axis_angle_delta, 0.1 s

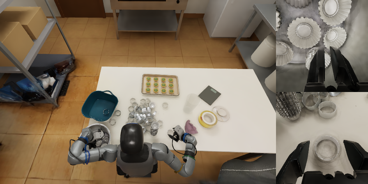R 170 -267 36, 56 59 -58, 73 -69 0, 60. L 79 284 56, -26 -9 -96, -91 -31 28, 10. Camera -193 -20 1123, 56 -1 -83, -3 -100 -1

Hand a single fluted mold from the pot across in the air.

right position: 0.0 0.0 0.0; gripper: 6.0
left position: -0.2 -0.2 -1.2; rotation: -0.02 0.53 0.85 0.2; gripper: 1.0
